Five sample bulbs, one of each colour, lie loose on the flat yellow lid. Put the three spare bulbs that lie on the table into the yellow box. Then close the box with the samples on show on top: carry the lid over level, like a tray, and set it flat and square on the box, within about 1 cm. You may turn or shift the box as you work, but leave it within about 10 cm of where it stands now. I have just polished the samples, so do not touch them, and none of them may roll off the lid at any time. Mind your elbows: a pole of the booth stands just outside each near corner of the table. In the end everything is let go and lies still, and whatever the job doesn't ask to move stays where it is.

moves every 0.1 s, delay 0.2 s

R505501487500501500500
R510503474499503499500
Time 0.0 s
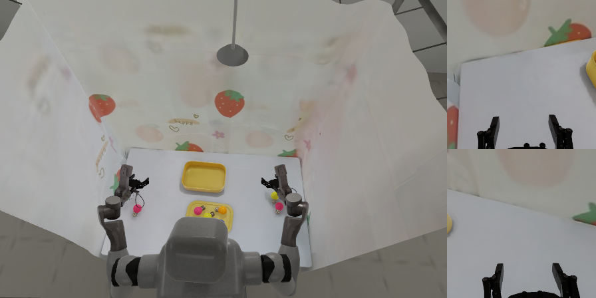C559 R567801397475560576596503529070e571788270 L401799393520559578597501474071e405789266

R517507454499505499500
R522509439499506499500
R526514432497507498500
R526516432497507498500
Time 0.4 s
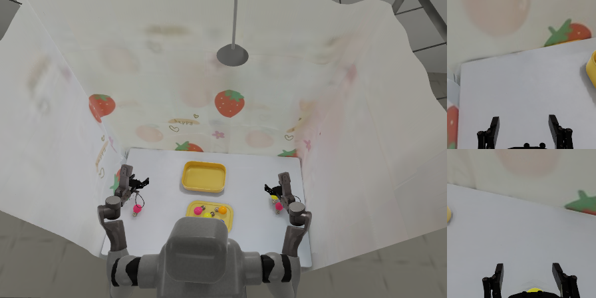C559 R572802385479560577597502525070e568786259 L401799393520559578597501474071e405789266

R520519448497505499500
R515523464497504499500
R507514483
R503506493
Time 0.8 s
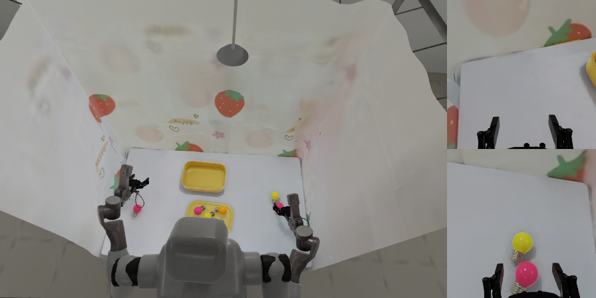C559 R582808363487562577598500517070e559780238 L401799393520559578597501474071e405789266

R501500499
hold
hold
hold
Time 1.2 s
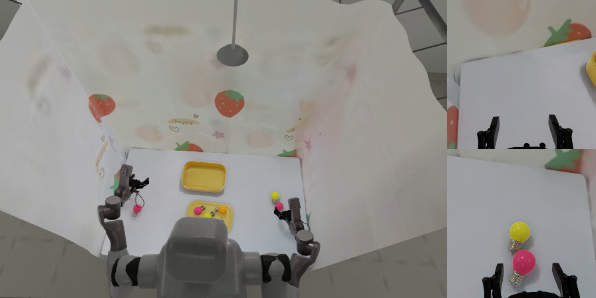C559 R583810360488563577599500516070e557778236 L401799393520559578597501474071e405789266

R498509505
R496517511
R495524513500500501500
R496526514
R497522511500500501484
R497516508500500501484e507501503
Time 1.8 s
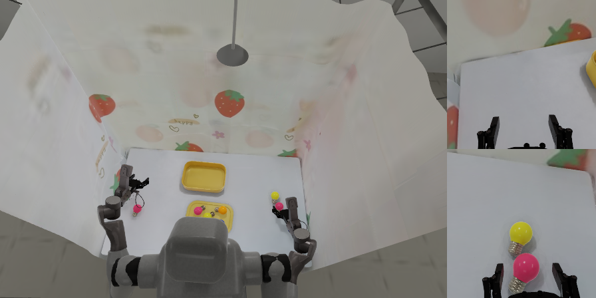C559 R582817364488563577599500516070e557780238 L401799393520559578597501474071e405789266

R499508504500500500470e507499500
R499504500499500500478
R500501500500500500487
R500501500500500500492
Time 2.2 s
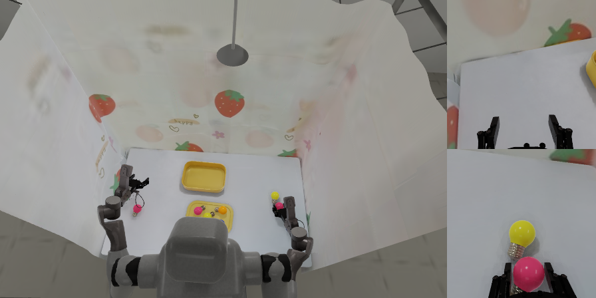C559 R581822366487562577599501516045e558781240 L401799393520559578597501474071e405789266

R500501500500500500492
R500501500500500500492
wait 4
R499488500
R498475501
R478464512501494499490
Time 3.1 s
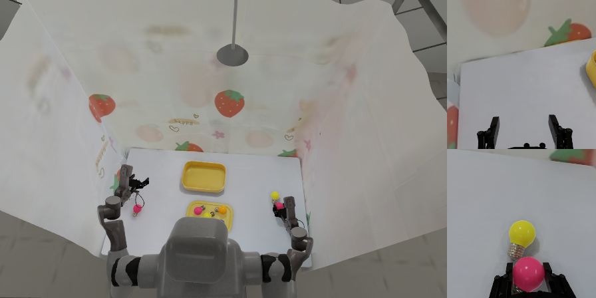C559 R581822366487563577599501515043e559781240 L401799393520559578597501474071e405789266

R459464522501489499490
R444473530502486499490
R438483533502485499490
R435488533501484500490
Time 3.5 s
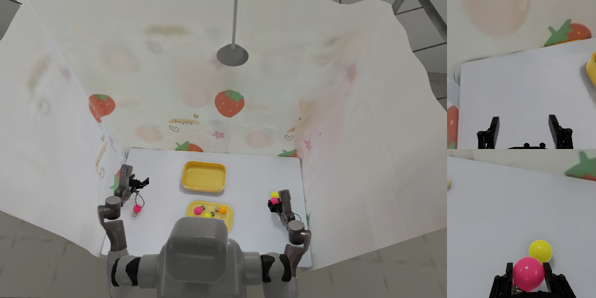C559 R570811371481563575597501524043e563782244 L401799393520559578597501474071e405789266

R435488534501484500490
R436489534501484500490
R436489534502484500490
R436491533502485500490
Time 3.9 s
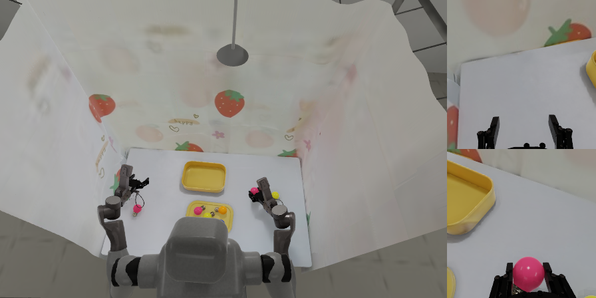C559 R543808383465564569589501545042e568786259 L401799393520559578597501474071e405789266

R436492533501486500490
R436493533501487500490
R436494534501487500490
R435495533501487500490
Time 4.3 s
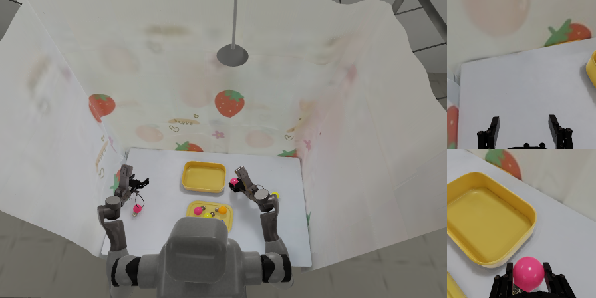C559 R517806395451563560578501562042e567789280 L401799393520559578597501474071e405789266

R436494534502487500490
R437501532501487500490
R439509532501488500490
R460525521500492500490
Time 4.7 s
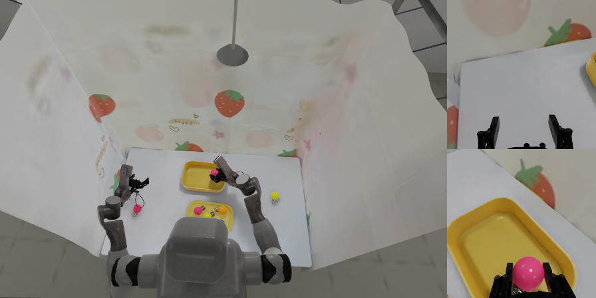C559 R490807407441563551566501576042e559788300 L401799393520559578597501474071e405789266

R481537510500497500490
R496534503
R498523499
R500509500500500500514e504499501
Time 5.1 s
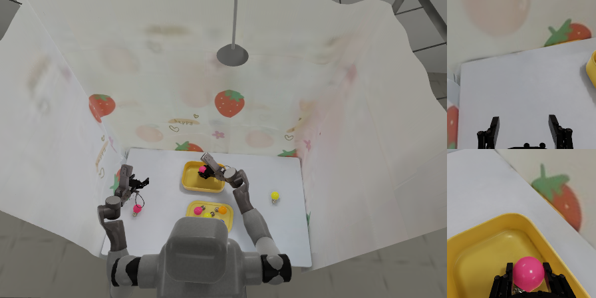C559 R476817414437563545558500581042e551785310 L401799393520559578597501474071e405789266

R500503500500500500513e505499502
R501499501500499500510
R501498501
R501498501
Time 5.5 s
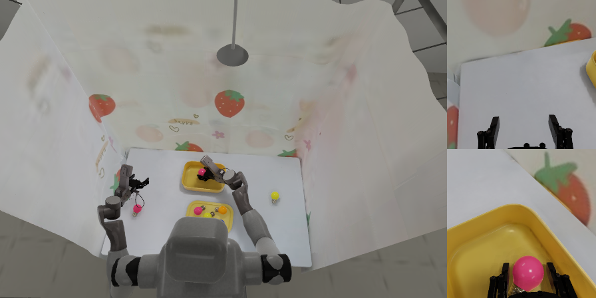C559 R475822413437563545558501581054e551786310 L401799393520559578597501474071e405789266

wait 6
R500487500 L499501494499502501495
R500475500 L497503487497504501495
R511460497501503500500 L493504477495506502500
R523452492500505499500 L491506469494508503500
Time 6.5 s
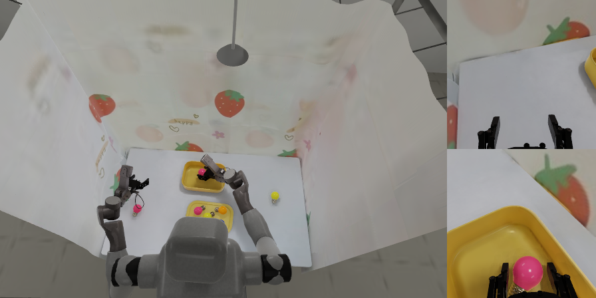C559 R476819413436563544558501582055e553785310 L401799391521560577596501472068e403788265

R542469483500508499511 L488508461492510505500
R556488477500511499511 L487509456491511505500
R564504472498512498507 L486509455491512505500
R563503472498512499500 L486511455490512505500
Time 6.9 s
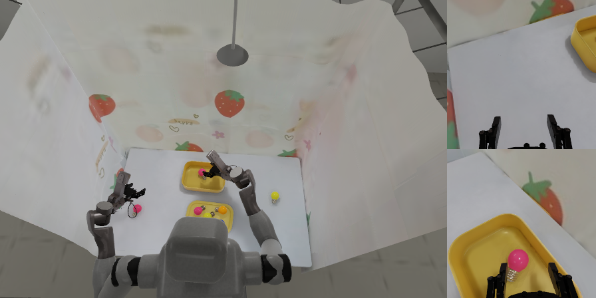C559 R488804409441564550565500576062e559786306 L399802378529568567591501460066e394781256

R564504472497512499500 L489514460491510505500
R565504471497512498500 L491516466493509504500
R565503471498512498500 L495515476495506502500e485476484
R564503471498513498500 L495514484496503502500e485478489
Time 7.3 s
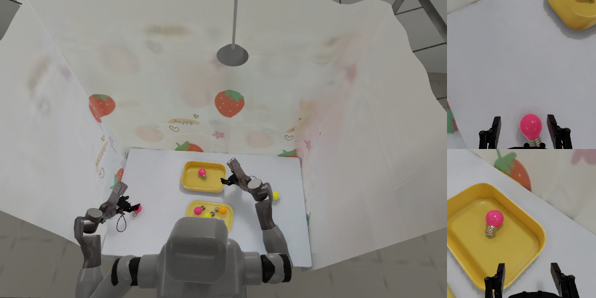C559 R514804399451566557577501564066e569788289 L395806361535577553583501445066e386771246

R564505471497513498500 L497510490497502502500
R564504471497512499500 L499504497
R565504471497512498500
R565505472498513498500 Le494492499
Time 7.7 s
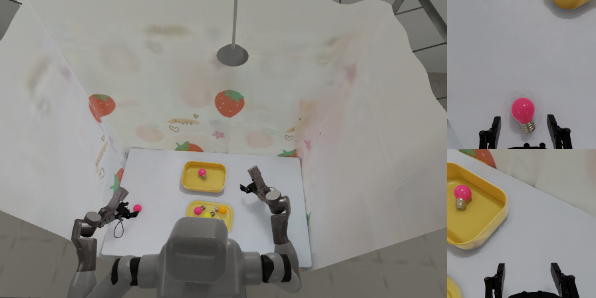C559 R541804389463568563587501550066e576786272 L394811355536580548581500441066e382764242

R563510474498512498500 Le493491499
R562515476497511499500 L499502498
R548515482498508499500
R535514487498506499500
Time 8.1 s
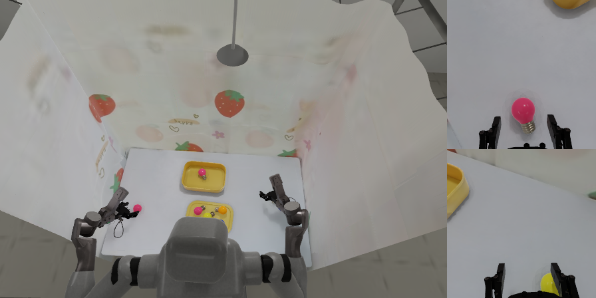C559 R567806380475570567594500535066e578783259 L394811355535580548581500441066e381763242

R517509493498503500500
R506504497
hold
hold
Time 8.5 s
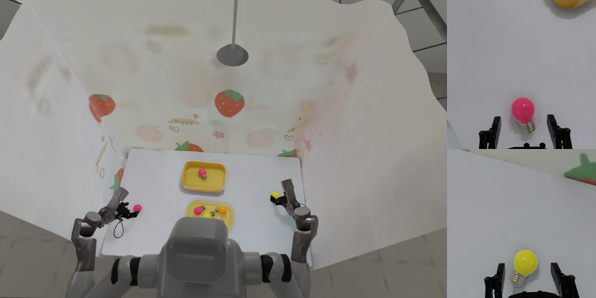C559 R578810376481572567596499529066e578781254 L395811355536580548581500441066e381763242

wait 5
R500510504 L502509503
R499520507500500501500 L504518507
R497526509 L506525508
R497527511 L507527508
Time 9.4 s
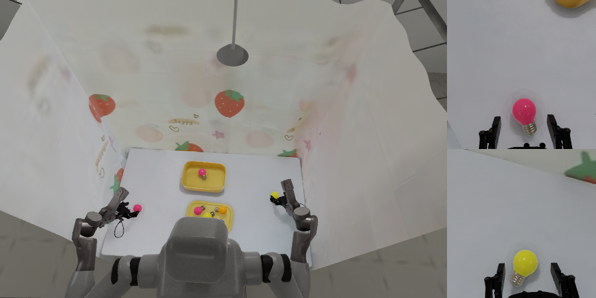C559 R578812377480572567596500529066e577781254 L395813356535580548581500441066e381763242

R497522509500500501488 L506523505499500499488
R498516507500500501488 L505517503499500499488
R499508504500501500472 L503508502500500500472
R500502502500501500478 L502503501500500500477
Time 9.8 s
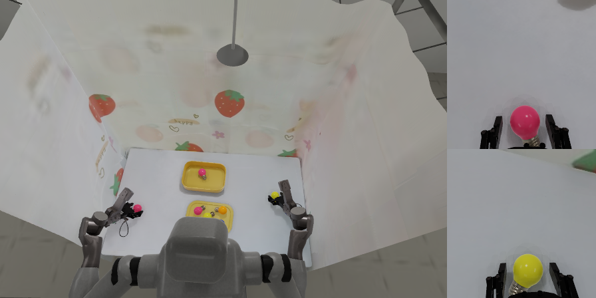C559 R577822380479572567596501529059e575783257 L396822359536580548581499441059e381766245

R500500501501500500487 L501501501500501500487
R500500501501500499492 L501500500500501500492
R500500500500500499492 L500500500500500500492
R500500500500500500492 L501500500500500500492
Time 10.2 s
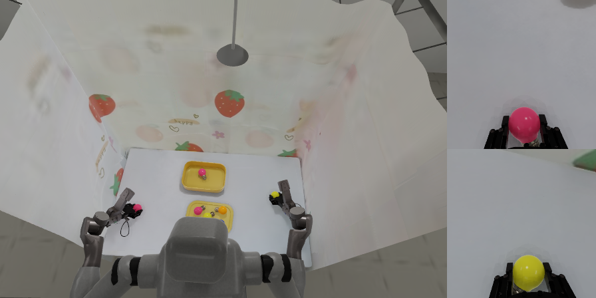C559 R577823381480571567596501528042e574784257 L397824360536580548580500441042e381766245

hold
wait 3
R498489500500499500490 L502490501
R496479501500498500490 L504479502500501500490
R477471508500490499490 L519471513501509500490
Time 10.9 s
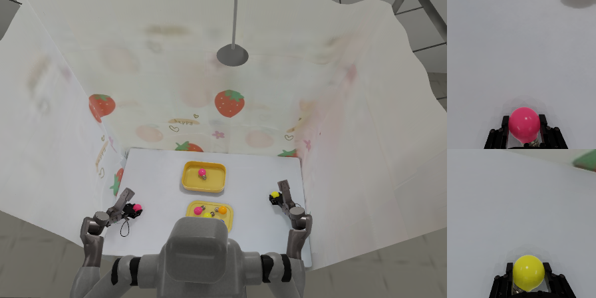C559 R577822381480571567596501528042e575784258 L397823359536581547580499441042e381766246

R460469514500482499490 L533470522501516500490
R446474519501476500490 L545475530501521501490
R442482520501474500490 L550482533501523501490
R440486520501474499490 L551486534501523500490
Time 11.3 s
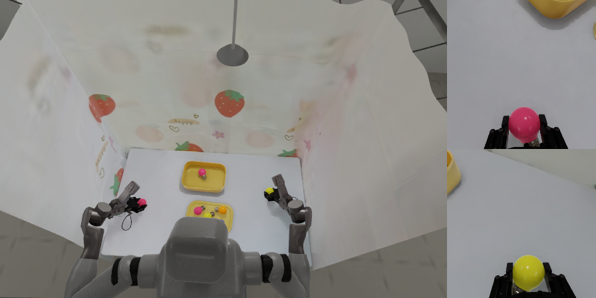C559 R565812383468572562589501545042e582782264 L407813365543580541570499429042e375764256

R441486521501474499490 L550486535501523500490
R440488521501474499490 L550487536501522501490e504494572
R441489522501475499490 L552488537501521500490e514495572
R440492522501477500490 L552492536501521500490
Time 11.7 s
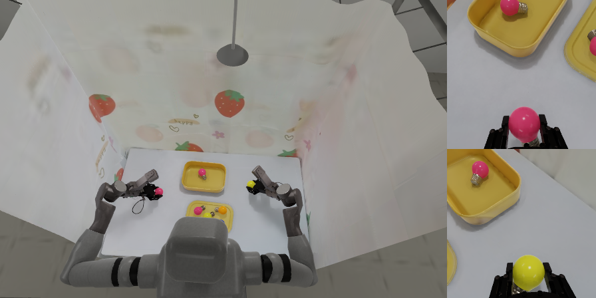C559 R539807390447572545566501575042e589778282 L428809378554580525543499410042e371762282

R440495523501478500490 L553495537501520500490
R438497522501478500490e484484561 L555496537501519500490
R438496522501478499490e479479562 L555496537501519500490e542482564
R446509520501480499490 L548510532500517499490e542479554
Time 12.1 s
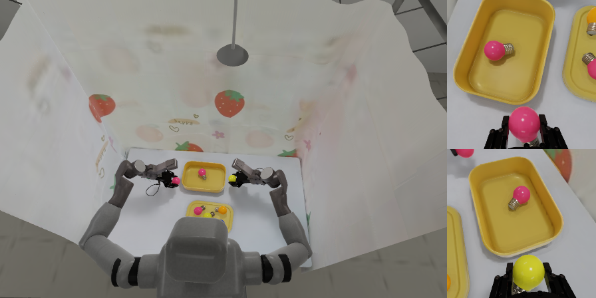C559 R514806396434571525537501593042e585775305 L449807392559581508514499401042e381761309

R450521519501482500490 L538524530500514501490
R471531510499491499490 L521533517499507501490
R489532504e491495510 L509532506
R499526501e501496504 L499527502e503497503
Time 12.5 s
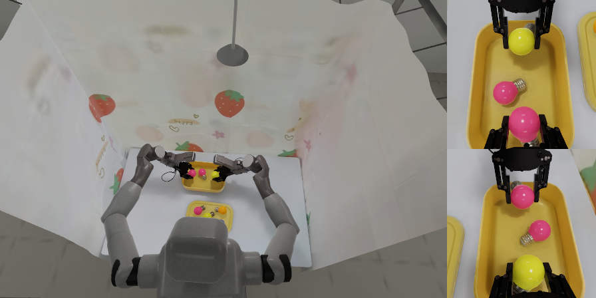C559 R493812403430571508511500599042e574770323 L468813404560580494491500400042e397757329

R502520499 L499520499e500494503
R501508501500499500514 L495510501500501502514
R500503500500499500514 L497503501500500501514
R500500500500500500510 L500500501501500500510
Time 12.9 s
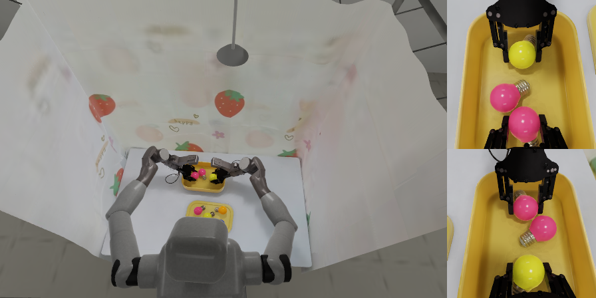C559 R491821403431572507510500600043e572769325 L469822405559580493490499401043e401756332

hold
hold
hold
hold
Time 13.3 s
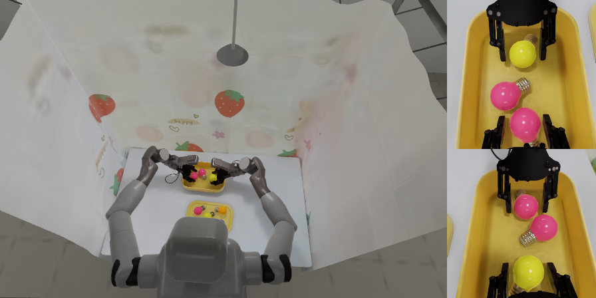C559 R491822403431572506509500600054e572769325 L469822405559581494490500401054e401756332

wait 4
R500487500 L500488500
R500473500 L500476500
R511459489498505504500 L497459492497494497500
R523453477495511507500 L494449483493488494500
R539474461491517509460e549504448 L488467468489482491460e452495468
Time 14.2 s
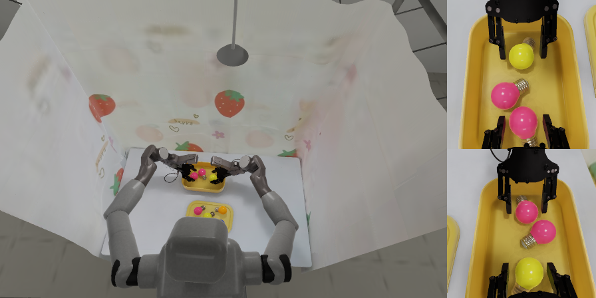C559 R491814402430571506511502599054e575769323 L468816404559580494492498400054e397755330

R546493451489521512460e549507428 L486488458486477488460e449503453
R552508444487523511470 L479505450484475490470
R549507442487523511489 L482504448484475489489
R541510436486523512500 L480506442484476489500
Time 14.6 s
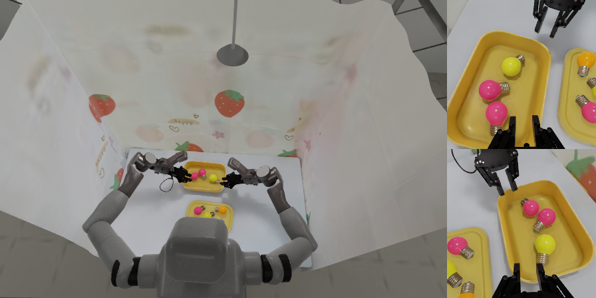C559 R507803388422561518535519592019e591770303 L464804392572569501520481404019e381754316

R533513432486523512500 L478509438484476489500
R522520427485523512500 L479516436484477490500
R515523426486523513500 L482523436485479491500e477470431
R503532444489516510500 L492532452489486495500e491486456
